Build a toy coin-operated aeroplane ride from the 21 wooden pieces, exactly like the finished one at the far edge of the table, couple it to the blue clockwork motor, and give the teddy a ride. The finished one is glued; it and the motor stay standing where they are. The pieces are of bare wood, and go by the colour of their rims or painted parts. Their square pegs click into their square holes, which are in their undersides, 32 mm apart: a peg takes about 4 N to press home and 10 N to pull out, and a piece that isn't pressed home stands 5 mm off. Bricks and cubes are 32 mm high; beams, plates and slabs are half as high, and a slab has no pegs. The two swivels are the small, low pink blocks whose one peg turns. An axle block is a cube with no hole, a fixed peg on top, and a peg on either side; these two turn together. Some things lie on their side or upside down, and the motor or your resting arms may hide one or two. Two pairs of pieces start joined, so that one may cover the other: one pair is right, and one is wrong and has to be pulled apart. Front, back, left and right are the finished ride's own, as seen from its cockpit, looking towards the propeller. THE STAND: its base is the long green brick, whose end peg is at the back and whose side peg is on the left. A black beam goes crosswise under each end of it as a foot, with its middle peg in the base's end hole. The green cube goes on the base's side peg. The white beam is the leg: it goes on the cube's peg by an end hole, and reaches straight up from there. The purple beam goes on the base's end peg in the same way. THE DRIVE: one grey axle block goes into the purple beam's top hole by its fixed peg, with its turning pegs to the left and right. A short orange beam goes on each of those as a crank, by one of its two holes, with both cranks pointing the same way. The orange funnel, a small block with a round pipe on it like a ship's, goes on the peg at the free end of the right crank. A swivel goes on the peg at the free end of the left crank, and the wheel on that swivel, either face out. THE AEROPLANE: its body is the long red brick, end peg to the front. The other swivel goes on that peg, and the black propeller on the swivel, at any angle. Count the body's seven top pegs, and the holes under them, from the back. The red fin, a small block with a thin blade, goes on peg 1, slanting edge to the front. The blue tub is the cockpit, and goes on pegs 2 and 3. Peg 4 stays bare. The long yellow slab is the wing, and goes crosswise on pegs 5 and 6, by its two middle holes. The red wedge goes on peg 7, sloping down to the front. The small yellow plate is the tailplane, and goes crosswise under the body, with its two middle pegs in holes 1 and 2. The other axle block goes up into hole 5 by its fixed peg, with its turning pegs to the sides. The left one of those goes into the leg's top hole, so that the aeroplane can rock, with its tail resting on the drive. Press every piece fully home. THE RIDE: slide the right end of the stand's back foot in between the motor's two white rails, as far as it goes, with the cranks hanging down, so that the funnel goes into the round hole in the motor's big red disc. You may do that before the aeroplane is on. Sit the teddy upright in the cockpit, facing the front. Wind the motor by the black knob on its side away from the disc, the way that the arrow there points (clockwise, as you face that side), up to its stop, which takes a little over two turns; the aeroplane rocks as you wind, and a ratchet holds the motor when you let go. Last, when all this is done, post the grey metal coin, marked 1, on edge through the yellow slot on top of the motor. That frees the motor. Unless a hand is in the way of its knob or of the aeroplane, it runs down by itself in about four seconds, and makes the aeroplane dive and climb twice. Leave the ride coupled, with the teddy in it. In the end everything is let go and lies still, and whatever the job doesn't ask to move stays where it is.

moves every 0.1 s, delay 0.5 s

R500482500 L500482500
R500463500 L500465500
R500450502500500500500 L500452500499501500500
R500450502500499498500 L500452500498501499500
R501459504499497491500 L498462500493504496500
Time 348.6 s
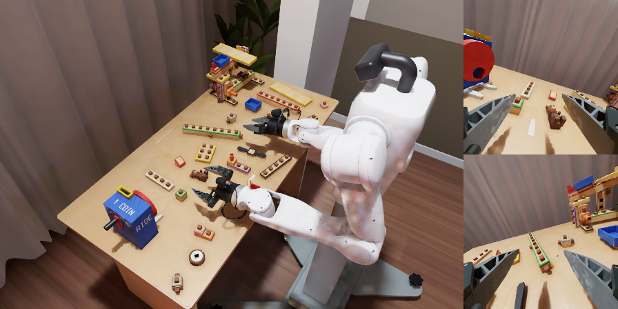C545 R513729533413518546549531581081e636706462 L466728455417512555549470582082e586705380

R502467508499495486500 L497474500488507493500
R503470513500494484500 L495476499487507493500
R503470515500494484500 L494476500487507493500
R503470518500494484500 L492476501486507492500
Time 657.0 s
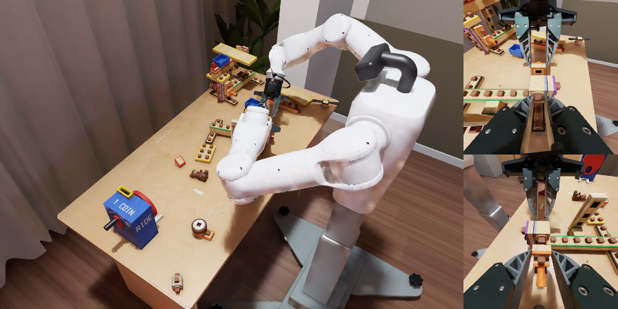C545 R534730537480573434404500529030e593634539 L529729522520571568596501472013e501667402

R499499497e506500502
R497498496
R499499496
R499500497
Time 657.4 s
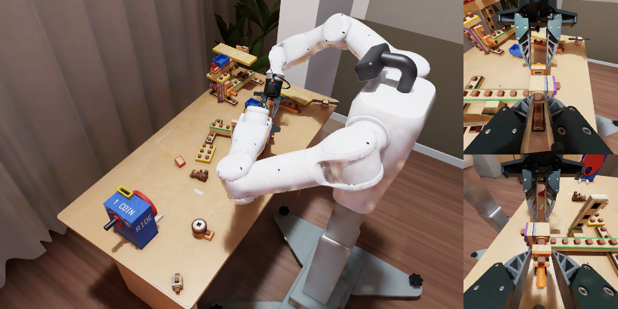C545 R534730536480572434404500529030e594634539 L529729522520571568596501472013e501667402

R499500498
hold
hold
R499500498
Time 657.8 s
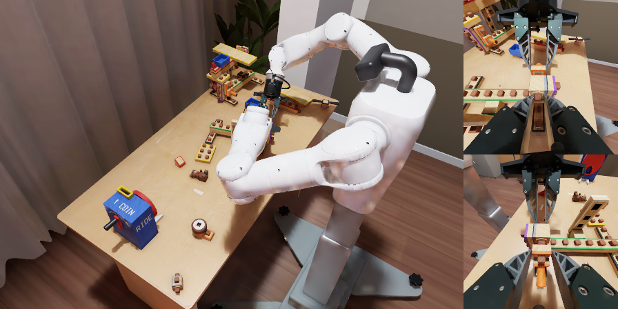C545 R534729535480573434404500529030e595634540 L529729522520571568596501472013e501667402

R499500497
R498500496
R498500496
R498500495
R498501494
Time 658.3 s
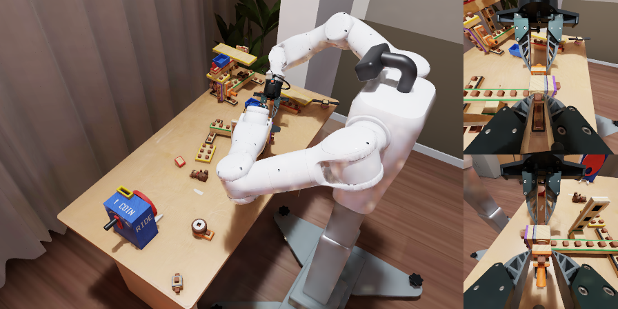C545 R533729534480572434404500529030e595633540 L529729522520571568596501472013e501667402

R497501493
R497501493
R498500495
R499500496
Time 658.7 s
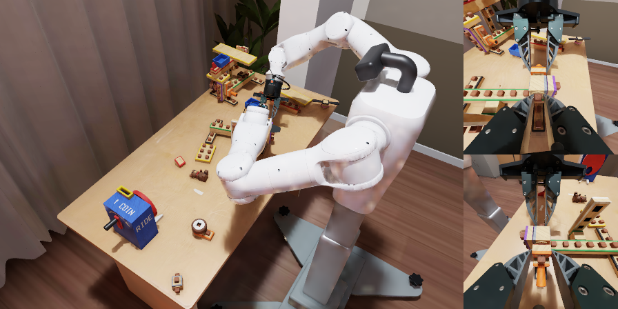C545 R533729534480573434404500529030e595633540 L529729522520571568596501472013e501667402

R499500496
R499500496
R499500496
R499500496
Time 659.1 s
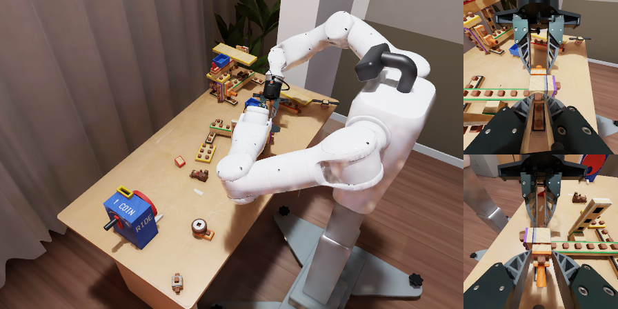C545 R533730533480573434404500529030e595632540 L529730522519571568596501472013e501667402

R499500496
R499500496
R499500496
R499500496
R499500496
R499500496
R499500496
R499500498
R500500501
L500500500500500500519
L500500500500500500519
L500500500500500500515
L499500500
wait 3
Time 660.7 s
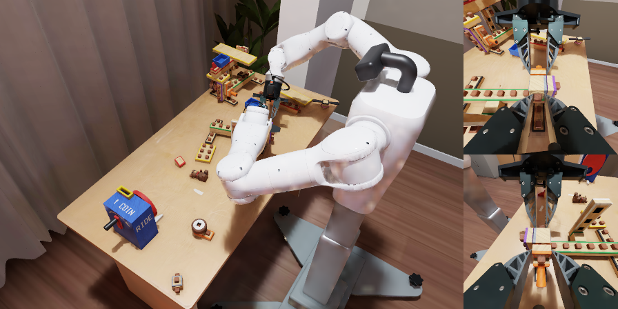C545 R533729533480573434404500529030e595633540 L529729522520571568596501472022e501667402

L497492492
L495484485
L489482475499503504519
L487484470497506508519
L482493460493510515511
L480499453491515519500
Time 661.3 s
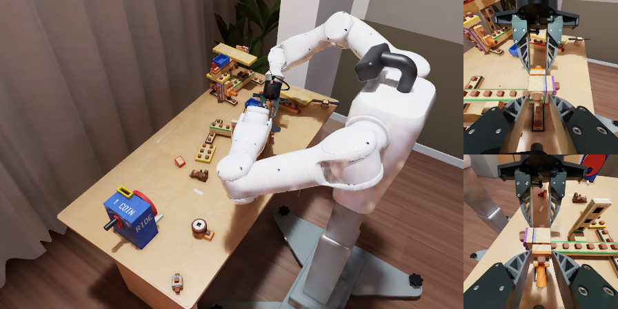C545 R533730533480572434404500529030e595633540 L530729521520571568596500471030e501666402

L478504450491516521500
L476506450491516521500
L478507449490516520500
L477506450490516521500
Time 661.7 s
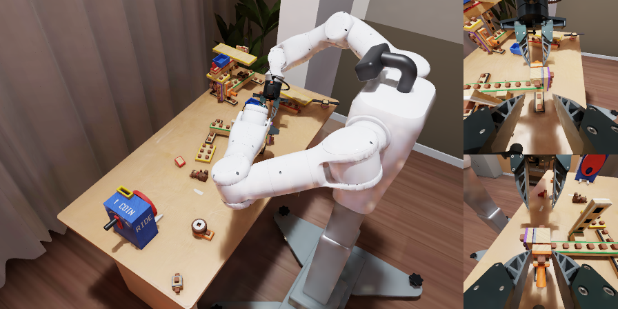C545 R533730533480572434404500529030e595633540 L526724510519575564593506465048e498660394

L478506450490516521500
L479507449490516520500
L479507449490516520500
L479507449490516520500
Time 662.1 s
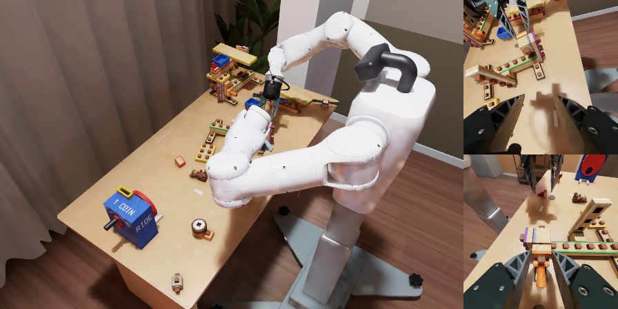C545 R533730533480572434404500529030e595633540 L518726490509586550577525442048e495647385

L480506450490516520500e506486478
L480507449490516520500e507489477
L481508449490516519500
L481508448489516520500
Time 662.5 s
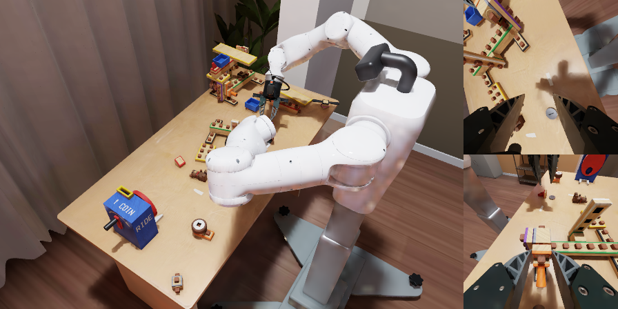C545 R533730533480572434404500529030e595633540 L509729470492593537551536422048e495637377

L481507448489516520500
L482508448490515519500
L481508447490515519500e508493483
L481508447489515519500e506495488
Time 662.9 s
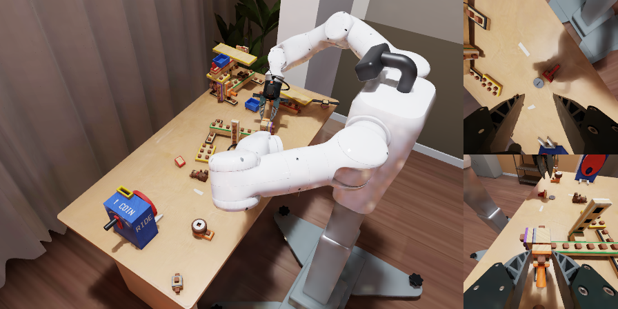C545 R533730533480572434404500529030e595633540 L500732450471592528519535408048e498630370

L484508452490512516500
L486507459492511514500
L488506468493509512500
L491506474494507509500e503506490
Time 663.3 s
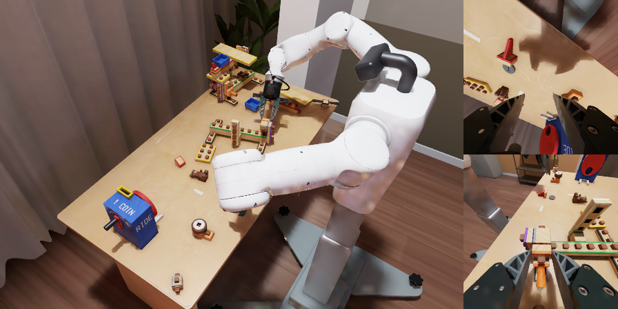C545 R533730533480572434404500529030e595633540 L492735433454585526491524403048e500625365

L496504486497504504500e506507484
L498502492
hold
hold
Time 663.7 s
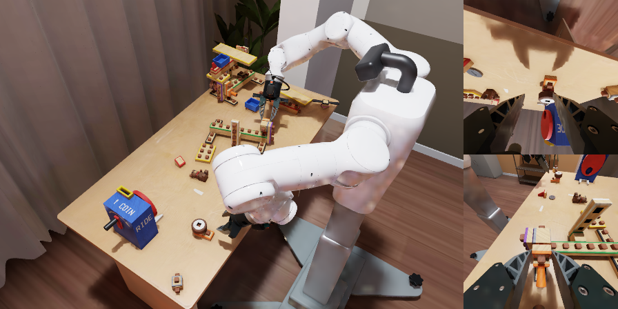C545 R533730533480572434404500529030e595633540 L484737414437573527466506406048e501623363

hold
L496509501
L493519502
L492524503e501526490
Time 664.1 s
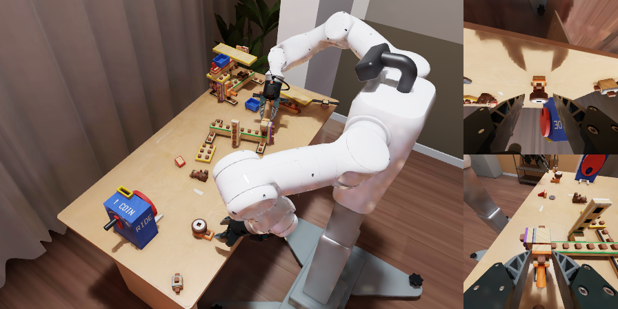C545 R533730533480572434404500529030e595633540 L483738409435571527461500408048e502624361

L492524503500501500500e503526489
L490519503
L489516504
L491512504
L493508504e502509496
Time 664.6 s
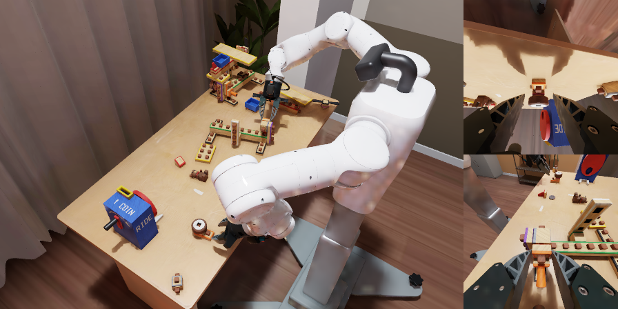C545 R533729533480572434404500529030e595633540 L481743410435570528461500408048e501628361

L496505503e504507492
L497502500
L499501500500500500460
L500500501500500500460
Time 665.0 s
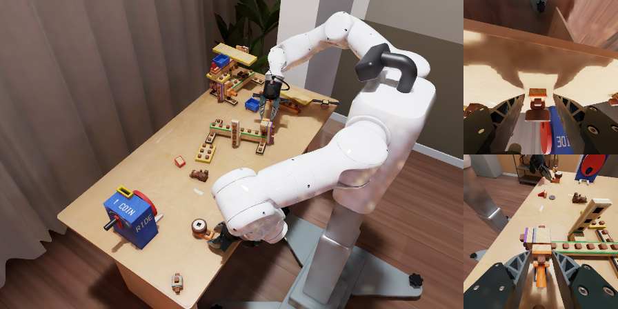C545 R533729533480572434404500529030e595633540 L477750411435570528461500408048e501636359

L500499501500500500465
L500499501500500500470
L500500501500500500470
L500500501500500500470
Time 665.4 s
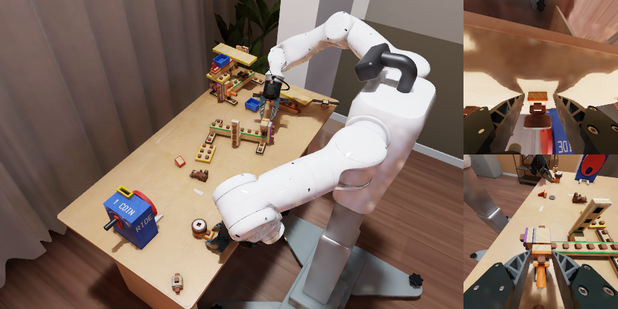C545 R533729533480572434404500529030e595633540 L475752412435570528461500408042e502638358

hold
hold
hold
hold
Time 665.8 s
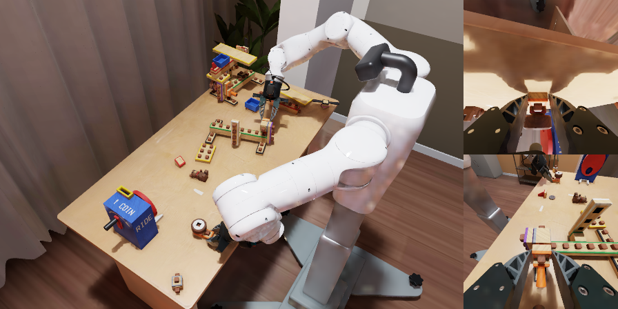C545 R533729533480572434404500529030e595633540 L475752412435570528461500408031e502638358

L502489501
L503478502501499499490
L509478518505493493490
L514482533508488486490
L520485549510486482490
L521486554511484481490
L524489557512484480490
L524490556512484480490
L523491554511484480490
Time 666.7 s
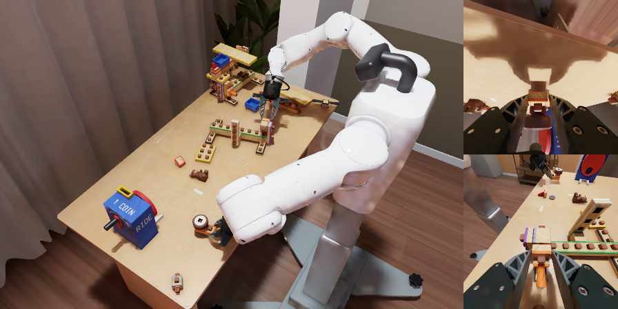C545 R533729533480572434404500529030e595633540 L479746415439575525468505405031e504635355

L522491554511484480490
L522491554511483480490e494520519
L522492554511483480490e495524519
L524493553511482479490
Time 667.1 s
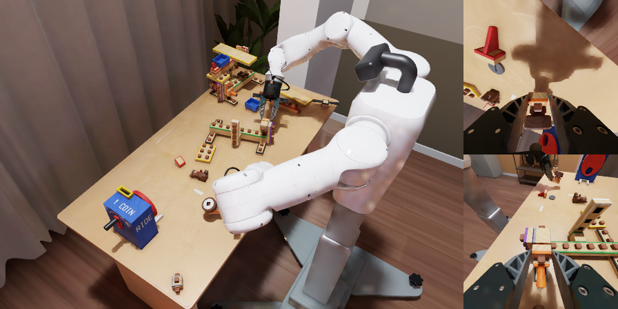C545 R533729533480572434404500529030e595633540 L489742435457587524497525403031e501636361

L523493552511482479490
L523493552511483479490
L523493552510483480490
L523493552510482479490
